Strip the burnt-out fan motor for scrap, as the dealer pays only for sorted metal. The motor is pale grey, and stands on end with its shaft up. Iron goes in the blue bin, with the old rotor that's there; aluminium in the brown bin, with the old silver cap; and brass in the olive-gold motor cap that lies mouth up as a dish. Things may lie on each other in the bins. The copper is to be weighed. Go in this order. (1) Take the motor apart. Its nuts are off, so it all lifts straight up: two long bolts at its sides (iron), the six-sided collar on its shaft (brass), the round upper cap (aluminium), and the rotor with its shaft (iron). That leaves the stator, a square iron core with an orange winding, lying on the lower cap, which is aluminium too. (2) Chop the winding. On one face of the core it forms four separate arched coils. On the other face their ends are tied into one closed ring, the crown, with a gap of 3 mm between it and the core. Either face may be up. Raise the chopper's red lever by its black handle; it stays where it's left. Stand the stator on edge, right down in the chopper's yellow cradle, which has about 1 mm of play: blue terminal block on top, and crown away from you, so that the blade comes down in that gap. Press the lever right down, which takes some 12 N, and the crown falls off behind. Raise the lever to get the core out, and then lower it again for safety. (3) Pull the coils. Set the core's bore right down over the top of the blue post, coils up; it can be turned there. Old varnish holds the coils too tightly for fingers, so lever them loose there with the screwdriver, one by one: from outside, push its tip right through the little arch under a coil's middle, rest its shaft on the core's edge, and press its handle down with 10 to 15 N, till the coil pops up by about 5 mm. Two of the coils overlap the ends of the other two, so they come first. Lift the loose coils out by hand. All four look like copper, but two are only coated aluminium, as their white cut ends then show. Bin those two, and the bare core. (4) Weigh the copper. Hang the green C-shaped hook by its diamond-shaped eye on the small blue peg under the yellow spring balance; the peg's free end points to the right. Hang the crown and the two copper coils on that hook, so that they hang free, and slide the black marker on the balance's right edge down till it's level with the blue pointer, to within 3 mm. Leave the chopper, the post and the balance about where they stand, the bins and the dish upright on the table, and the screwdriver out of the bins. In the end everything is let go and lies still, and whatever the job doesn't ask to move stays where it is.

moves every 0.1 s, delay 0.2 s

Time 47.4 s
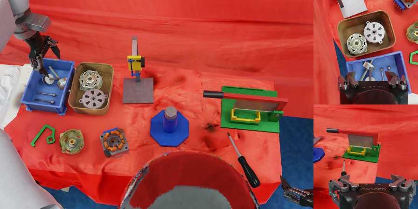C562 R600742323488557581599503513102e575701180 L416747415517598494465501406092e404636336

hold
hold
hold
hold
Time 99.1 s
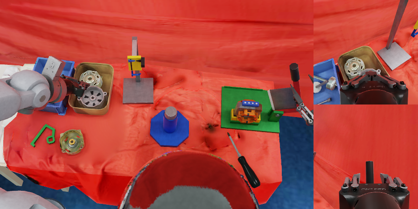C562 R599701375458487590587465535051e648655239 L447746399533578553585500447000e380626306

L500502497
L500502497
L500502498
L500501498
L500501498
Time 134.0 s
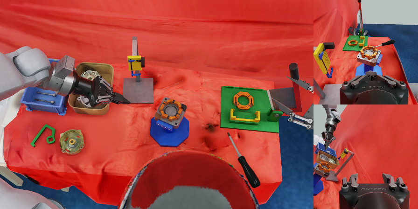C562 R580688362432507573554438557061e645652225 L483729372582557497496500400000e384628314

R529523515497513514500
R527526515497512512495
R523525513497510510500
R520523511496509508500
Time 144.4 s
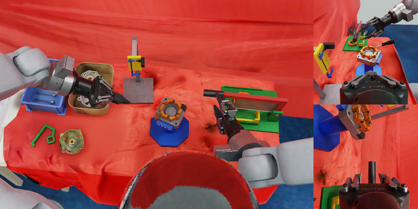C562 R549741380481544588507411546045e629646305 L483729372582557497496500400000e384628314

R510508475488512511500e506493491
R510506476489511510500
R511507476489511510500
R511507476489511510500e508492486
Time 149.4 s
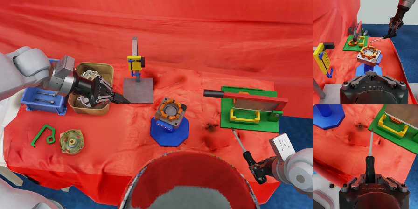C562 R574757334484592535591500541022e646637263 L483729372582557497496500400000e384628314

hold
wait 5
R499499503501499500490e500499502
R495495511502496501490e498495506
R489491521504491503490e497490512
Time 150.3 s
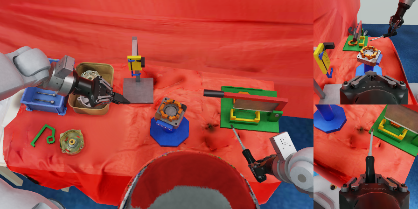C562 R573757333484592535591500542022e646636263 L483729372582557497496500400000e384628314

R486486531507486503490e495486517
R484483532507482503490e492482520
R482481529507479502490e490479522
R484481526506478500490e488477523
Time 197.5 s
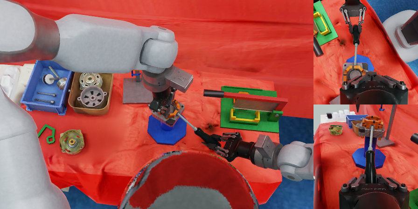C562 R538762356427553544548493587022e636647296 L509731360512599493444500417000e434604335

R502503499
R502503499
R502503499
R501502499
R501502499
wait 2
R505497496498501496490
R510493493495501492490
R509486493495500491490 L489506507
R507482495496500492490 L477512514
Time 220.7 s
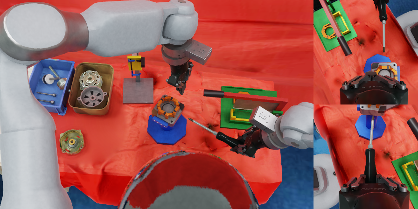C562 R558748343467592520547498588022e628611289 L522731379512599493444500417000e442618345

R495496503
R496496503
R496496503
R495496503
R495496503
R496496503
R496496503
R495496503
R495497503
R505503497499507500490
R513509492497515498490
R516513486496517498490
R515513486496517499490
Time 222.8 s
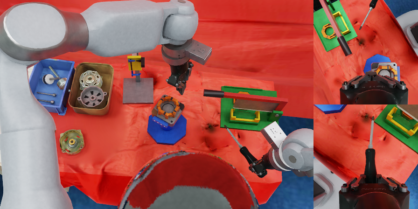C562 R576766332488598519586501551022e631619291 L522731379512599493444500417000e442618345

R497521506
R496513505
R496505506502500501524
R496500506502500501524
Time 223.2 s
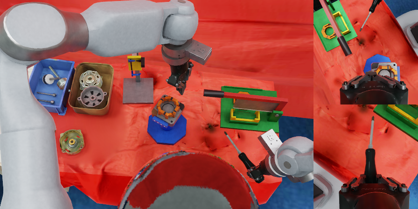C562 R576775331488598517587502550022e631625296 L522731379512599493444500417000e442618345

R497498505502500500520
R500500500500500500507
R500500500500500500500
hold
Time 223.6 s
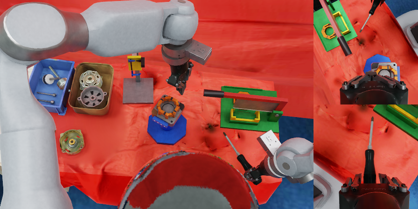C562 R576775332488598518586501550045e631626297 L522731379512599493444500417000e442618345

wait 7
R499490501
R499480501
R491467509505500503500
R485460514508499506500
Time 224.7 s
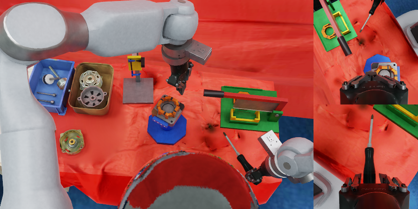C562 R577772331489598516586501550045e631624294 L522731379512599493444500417000e442618345

R477469515512497509500
R473480516515496511500
R471486511515495513495
R471486512515495513495
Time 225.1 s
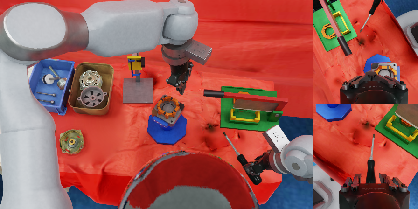C562 R570761336478593530584502554045e635621284 L522731379512599493444500417000e442618345

R472486511514496512495
R471486511514496512500
R471486511515495513500
R472487511515495513500
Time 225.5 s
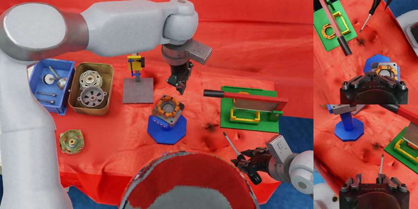C562 R559756341461579547579503561040e640627278 L522731379512599493444500417000e442618345

R475487512514496512495
R474486513515496512495
R485491509509498507500
R487494506507498506500
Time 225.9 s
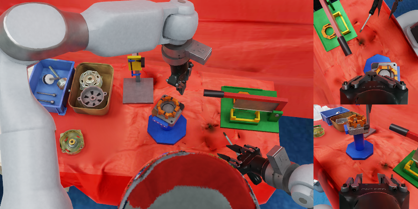C562 R548750345444559558573503568036e643635277 L522731379512599493444500417000e442618345

R482488511510497508500
R483491509509497508500
R490493506506498505500
R492494505505499504500
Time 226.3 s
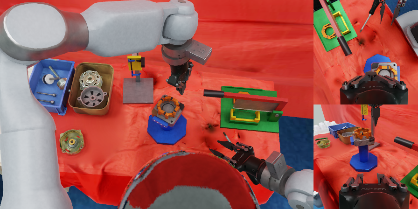C562 R542748347437548562571502571035e642641280 L522731379512599493444500417000e442618345

R490491507506498504500
R490492506505498504500e502512498
R492492506505499504500e503513494
R494493505504499504500
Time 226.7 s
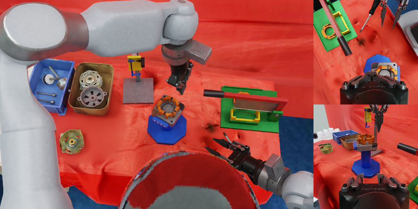C562 R539747348434541562569500573035e642644282 L522731379512599493444500417000e442618345

R494493506504499504500
R493493505504499503500
R492493505504499503500e502512495
R494493504503499503500e504512491
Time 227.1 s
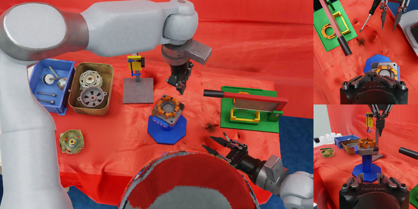C562 R538746349432536563568500573035e643648281 L522731379512599493444500417000e442618345

R499495504
R499495503
R498495502
R498495502
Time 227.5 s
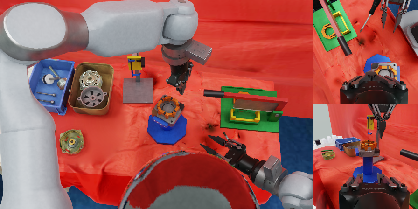C562 R537746349431534563567500574035e643651280 L522731379512599493444500417000e442618345

R498495502
R498495503
R498495503
R498496502
R498496502
R498496502
R498496501
R498496501
R499497501
R499497501
R498497501
R498497501
R499497501
R499497501
R499497501
R499497501
R499497501
R499498501
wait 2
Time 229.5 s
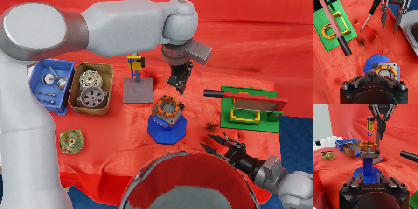C562 R536745350430533564567500574035e643651280 L522731379512599493444500417000e442618345

hold
L496500497497500497500e490503500
L486498491490499490500e467510498
L473494484483498482500e441520494
L464489482481498475500e427527487
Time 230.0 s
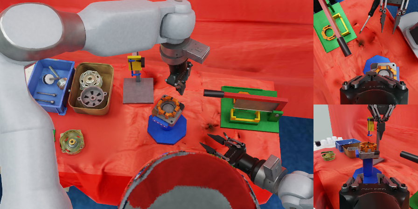C562 R536745350430533564567500574035e643651280 L520730377519597486444499417000e434621343

L462485483483498473500e427529479
L465486486488498477500e440526477
L477490491494499485500e463517483
L492496496498500494500e486507493
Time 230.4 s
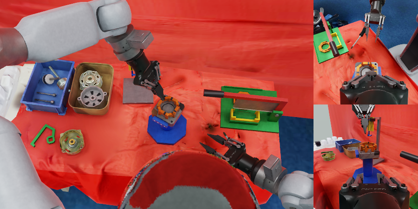C562 R536745350430533564567500574035e643651280 L504724371552578466446500416000e410629338

L501498498
L501500498
L501500499
hold
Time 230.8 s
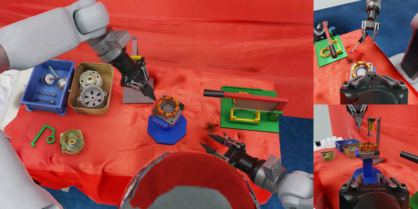C562 R536745350430533564567500574035e643651280 L502723370556575465446501416000e403633335

L501505499500500500522
L501509499500500500522
L500511499499500500517
L500509499499500500505
L500507501
L501506501
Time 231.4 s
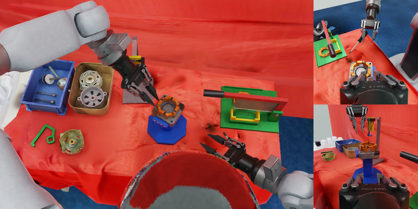C562 R536745350430533564567500574035e643651280 L502726369557574464446501416021e404634335

L500507501
L500507500
L500506501
L500504500
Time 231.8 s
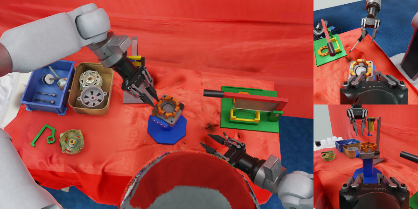C562 R536745350430533564567500574035e643651280 L502728369557574465446501416022e404635336

L500502501
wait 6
L504508497
L509514493
L510515490
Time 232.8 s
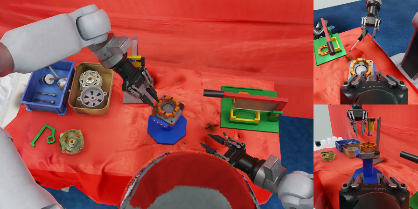C562 R536745350430533564567500574035e643651280 L503730370557574465447501415022e405636336

L509513491
L508511494
L507509494
L504505496500500500479
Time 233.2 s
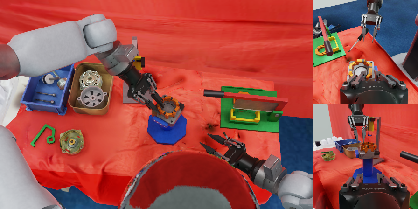C562 R536745350430533564567500574035e643651280 L507736367557574465447501416022e407637338

L501502497500500500479
L500500499500500500488
L499500500500500500493
L499500500500500501493
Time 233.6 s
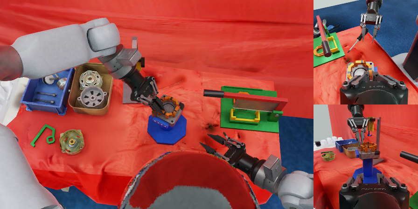C562 R536745350430533564567500574035e643651280 L508737366557574465446501416008e407638338

L499500500500500501493
L499494500
L499487499
L500471499
L500458499
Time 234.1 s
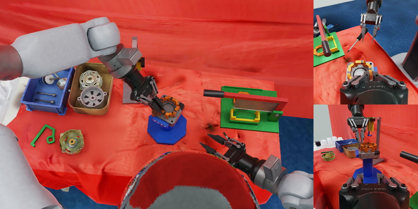C562 R536745350430533564567500574035e643651280 L508735366556575465446500416008e407636338

L501471501
L502490500
L500500498
hold
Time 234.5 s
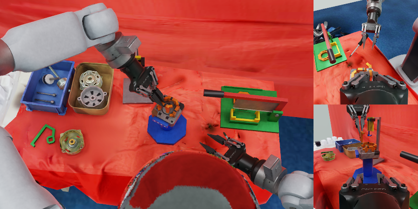C562 R536745350430533564567500574035e643651280 L508725366556575465446501416008e405632336

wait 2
L487496500500497500493
L475493502500494500493
L471494505500492500493
L475497503500493500493
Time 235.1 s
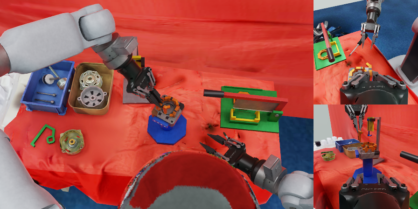C562 R536745350430533564567500574035e643651280 L503724367558575467450501413008e401632333

L478501504500494500493
L480504506501495500493
L483509507501496500493
L485512508500496500493
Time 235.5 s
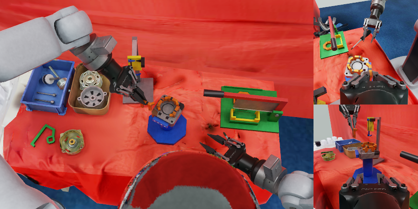C562 R536745350430533564567500574035e643651280 L493724368561575473459500409008e393633327

L487518509500496500493
L488522511500496500493
L491526511
L493528513500498500493
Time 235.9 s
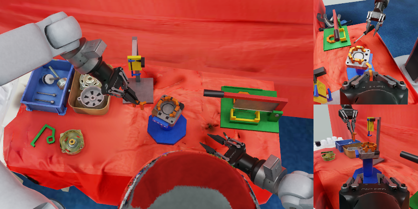C562 R536745350430533564567500574035e643651280 L488731371562575476463501407008e392636326

L495530513
L495531513501498501493
L495532513
L495532513500498500493
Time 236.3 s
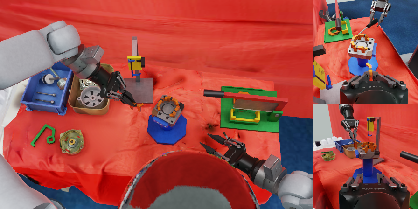C562 R536745350430533564567500574035e643651280 L486743376563575478465501406008e394641329

L495532513
L495532511
L497532508
L498533505
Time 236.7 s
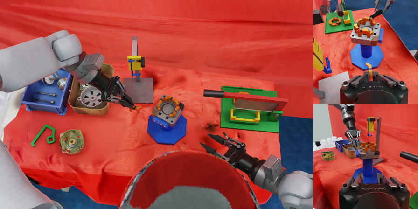C562 R536745350430533564567500574035e643651280 L484756380563575478466501406008e399647333

L498525503
L498516502e511499507
L499510503e510495507
L499508502
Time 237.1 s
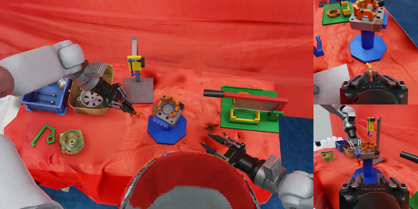C562 R536745350430533564567500574035e643651280 L484767381563574478467501406008e402651336

L499503503501499500515
L500501501500499500515
L499501499500499500512
hold
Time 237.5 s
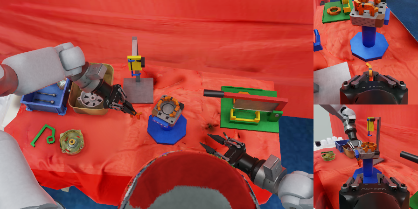C562 R536745350430533564567500574035e643651280 L484768381563575479467501405018e404651338

hold
hold
hold
L497493502
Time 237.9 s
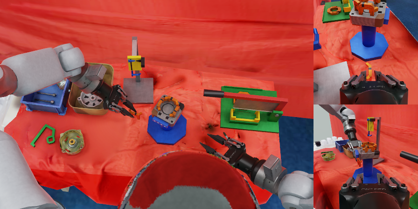C562 R536745350430533564567500574035e643651280 L484768381563575480468501405022e404650337

L493486503
L492472504e496479496
L493463503e493474494
L497456502
L500455500
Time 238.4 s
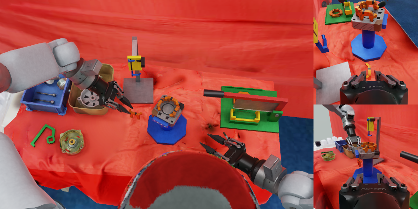C562 R536745350430533564567500574035e643651280 L481758382563575480468501405022e402645335

L502472499
L502491499
hold
hold
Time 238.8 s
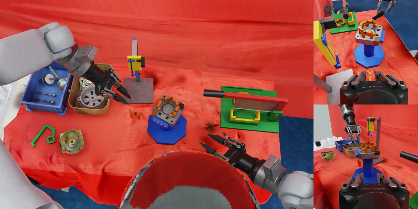C562 R536745350430533564567500574035e643651280 L481747382563575480468502405022e398638332

hold
L505480492500502501500
L510460483500503501500
L516451482501504500500
L515455480501504501500
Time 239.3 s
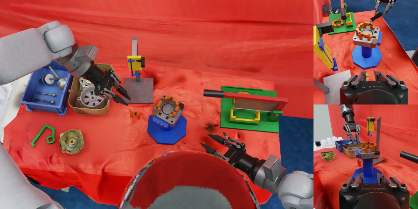C562 R536745350430533564567500574035e643651280 L482739379562576479467501406022e397634330

L518460484501505501500
L521464487501505501500
L524472492501505502500
L527476495502506502500
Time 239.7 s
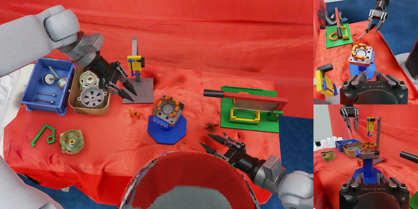C562 R536745350430533564567500574035e643651280 L489723373559577476461500408022e397626327

L527485499502506502500
L525491503501505502500
L521501508501504502500
L519509511501504501500
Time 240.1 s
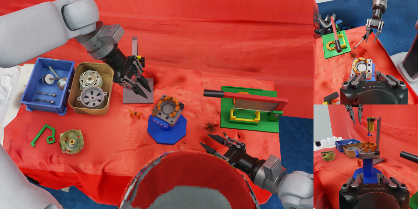C562 R536745350430533564567500574035e643651280 L499716372554579472454501411022e403622331

L516515513
L513516514501501501500
L509514513501501501500
L506507508
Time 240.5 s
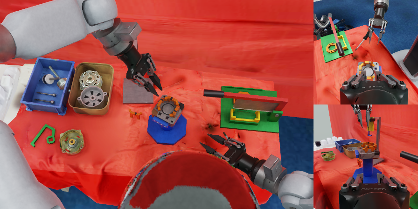C562 R536745350430533564567500574035e643651280 L506722376552580471450500413022e412623337

L504506507
L505507506501501500500
L505508505
L504506506
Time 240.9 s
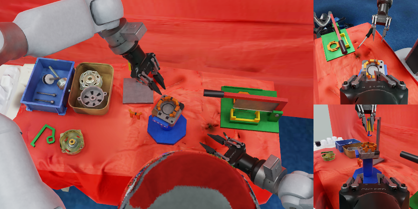C562 R536745350430533564567500574035e643651280 L508725378551581470449501414022e416625339

L504505505
L504504504500501500500
L504503504
L503503504
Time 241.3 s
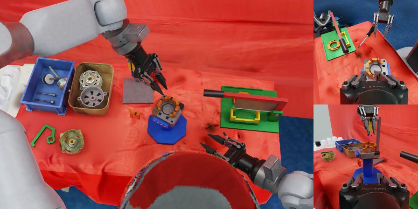C562 R536745350430533564567500574035e643651280 L509727380551581470448501414022e418626341

L503503504
L503503503
L502501502
L502500501
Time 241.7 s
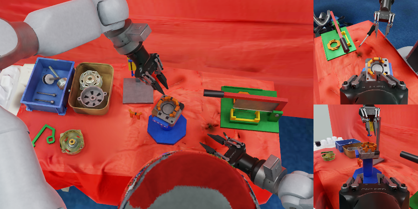C562 R536745350430533564567500574035e643651280 L510729381550581470448500414022e419627342

L502499501
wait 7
L504508497
L508515494
L508517491
L507515492
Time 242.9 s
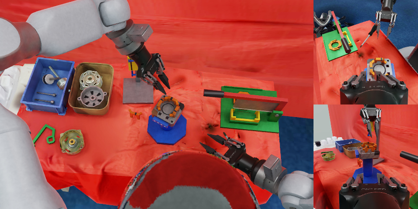C562 R536745350430533564567500574035e643651280 L512731381551581470449501414022e421628343

L506513494
L505512495
L502507497500501501479
L499503498500501501479
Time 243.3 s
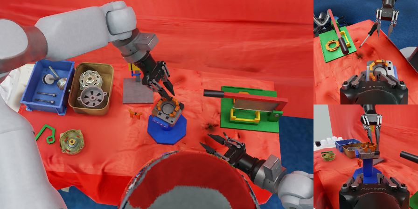C562 R536745350430533564567500574035e643651280 L515736378551581470448501414022e422630344

L498501500500500500488
L498500500500500500494
L498501500500500500494
L499501500500500501494
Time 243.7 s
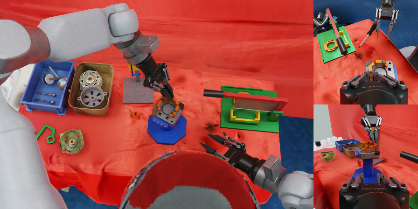C562 R536745350430533564567500574035e643651280 L515737378551581470448501415008e423630344

L499494500
L499487500
L499471500
L499459500
L500472501
L500491500
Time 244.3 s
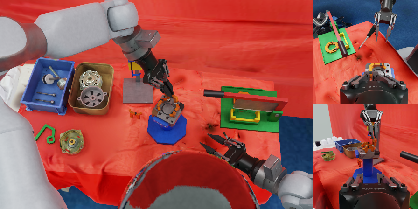C562 R536745350430533564567500574035e643651280 L515727378550581469448500415008e422627343

L498501498
L498501499
hold
hold
